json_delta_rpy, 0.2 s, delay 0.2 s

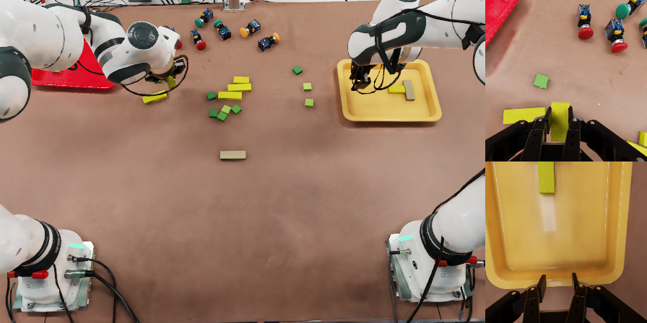R 529 -397 73, -1 6 -100, -100 3 1, 44. L 563 229 84, 39 2 -92, 30 -95 11, 27. Camera -179 -14 1016, 41 0 -91, -2 -100 -1

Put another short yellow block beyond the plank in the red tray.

{"right": {"position": {"x": -0.1, "y": 28.5, "z": 1.2}, "rotation": {"roll": 0.7, "pitch": 0.0, "yaw": -0.1}, "grip": 0.51}, "left": {"position": {"x": 9.2, "y": 27.2, "z": 0.4}, "rotation": {"roll": -0.8, "pitch": 1.4, "yaw": 4.9}, "grip": 0.00}}
